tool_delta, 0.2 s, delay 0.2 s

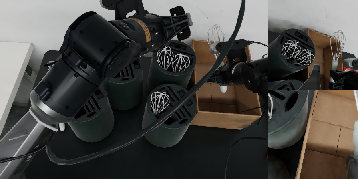R 271 564 350, 5 86 50, 99 -11 10, 9. L 61 329 312, 46 59 66, 82 -56 -7, 74. Camera 800, 0 88 47, 100 0 0

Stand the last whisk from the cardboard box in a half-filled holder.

R523424427513542464494 L500500500500500500501
